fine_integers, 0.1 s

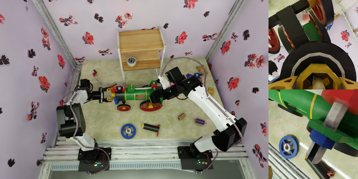R 264 -83 231, 16 52 -84, 47 -79 -40, 93. L 338 195 150, 22 -92 -34, 86 3 50, 40. Camera -129 44 961, 53 1 -85, -1 -100 -2
26385,-8309,23106,-25524,-5824,-3814,9300,33765,19458,14974,15805,11366,-5159,3956

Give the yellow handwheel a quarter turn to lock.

26409,-8318,23078,-25532,-5827,-3818,9300,33832,19617,14871,16025,10921,-4480,3343
